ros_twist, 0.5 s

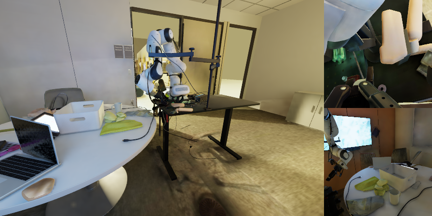R 177 270 195, -77 -25 -59, 8 88 -47, 69. Camera 519 1218 445, -28 -91 -30, -96 29 0

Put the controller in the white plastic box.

twist: {linear: {x: -0.061, y: -0.009, z: -0.048}, angular: {x: 0.00, y: -0.01, z: 0.03}}
gripper: {position: 0.069}
